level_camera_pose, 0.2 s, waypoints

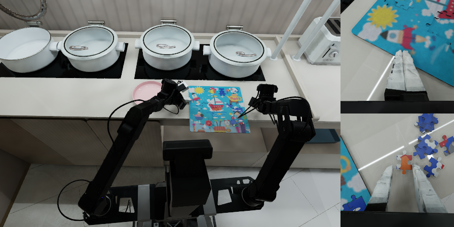R 474 779 564, 33 74 59, 87 1 -50, 32. L 109 794 610, 76 50 40, 46 1 -89, 0. Camera 809, 0 84 55, 100 0 0
R618695391533574559587501450032 L527699403576550540546501411000

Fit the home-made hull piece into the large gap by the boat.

R619697391533574558587500450033
